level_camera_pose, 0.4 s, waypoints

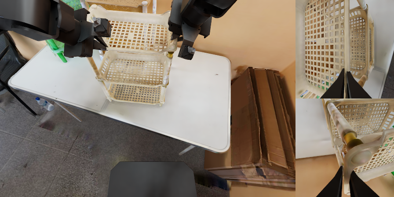R 80 245 351, -24 88 41, -95 -30 7, 10. L -127 252 315, 45 78 43, -11 53 -84, 3. Base. Camera 586, 0 87 50, 100 0 0
R520561338476588541405470507010 L468563329545578543489553416003 B500500500

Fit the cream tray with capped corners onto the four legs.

R520562338476588541405470507000 L468563329545578543489553416000
